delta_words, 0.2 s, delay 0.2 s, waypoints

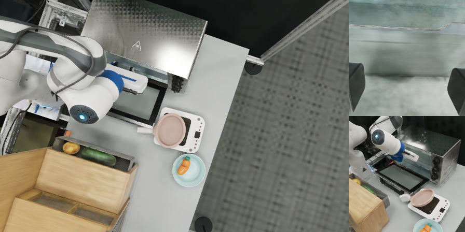R -177 791 200, 18 76 62, -95 -3 31, 46. Camera 941, 0 100 4, 100 0 0

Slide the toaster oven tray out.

R right 9 down 15 away 22 tipaway 3 tipright 3 close 1
